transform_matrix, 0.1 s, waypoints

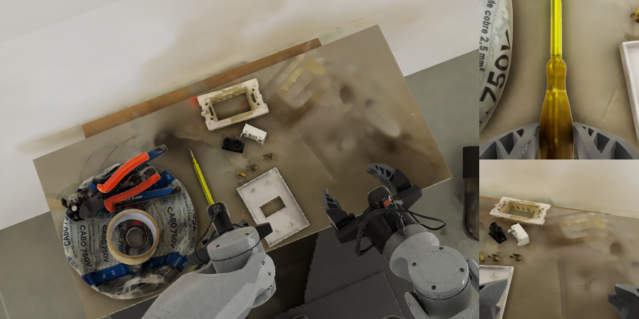R 261 -213 140, 81 11 -58, 15 -99 3, 79. L 275 9 17, 34 0 -94, 2 -100 0, 23. Camera 119 40 1276, 21 -8 -97, -36 -93 0
right matrix: 0.572 0.149 0.807 0.261 0.108 -0.988 0.106 -0.213 0.813 0.027 -0.581 0.140; gripper: 0.079
left matrix: 0.940 0.017 0.340 0.275 0.017 -1.000 0.003 0.009 0.340 0.003 -0.940 0.017; gripper: 0.023

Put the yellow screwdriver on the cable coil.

left matrix: 0.941 0.018 0.338 0.277 0.019 -1.000 -0.001 0.009 0.337 0.007 -0.941 0.019; gripper: 0.000
